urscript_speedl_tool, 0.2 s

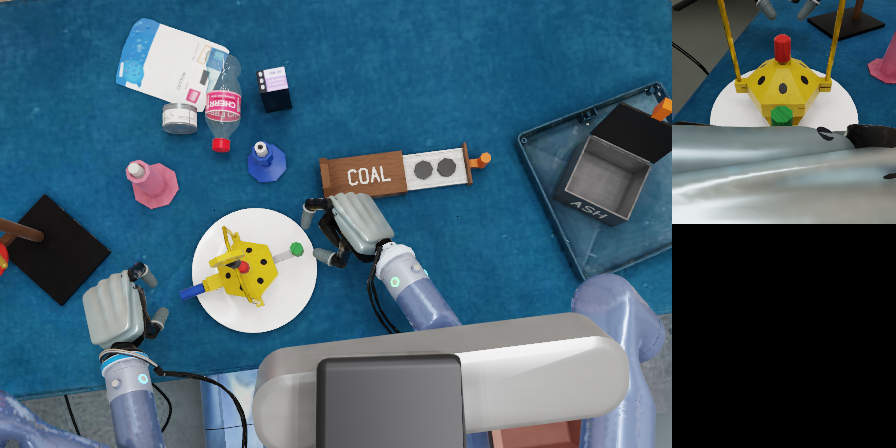R -35 1018 143, -81 50 -31, -36 0 93, 35, tips -34 82 131, -32 137 132, -28 83 92, -42 84 79, -72 97 92. L -277 1028 52, 46 86 21, -41 0 91, 35, tips 17 79 125, 15 136 127, 15 85 84, 29 85 71, 58 99 87. Camera 1121, 0 99 16, 100 0 0

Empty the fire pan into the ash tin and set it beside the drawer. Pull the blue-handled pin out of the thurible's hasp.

speedl(in_tool([0.000, 0.000, 0.000, 0.00, 0.00, 0.00]), a=5) # right
rq_move(138) # right
set_thumb([0.000, 0.000, 0.000]) # right
set_index([0.000, 0.000, 0.000]) # right
set_middle([0.000, 0.000, 0.000]) # right
set_ring([0.000, 0.000, 0.000]) # right
set_little([0.000, 0.000, 0.000]) # right
speedl(in_tool([-0.014, -0.005, 0.018, 0.01, 0.01, 0.02]), a=5) # left
rq_move(141) # left
set_thumb([0.000, 0.000, 0.000]) # left
set_index([0.000, 0.000, 0.000]) # left
set_middle([0.000, 0.000, 0.000]) # left
set_ring([0.000, 0.000, 0.000]) # left
set_little([0.000, 0.000, 0.000]) # left
